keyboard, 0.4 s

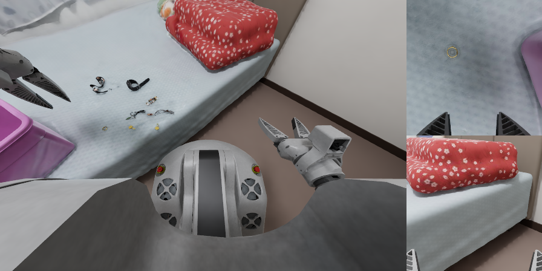R 282 361 252, 0 34 94, 100 -1 0, 119. L -544 314 308, -13 99 11, -78 -4 -62, 48. Base. Head 0 62. Camera 482, 0 89 46, 100 0 0

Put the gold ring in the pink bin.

L> d23 f51 w3 k3 l4 x4
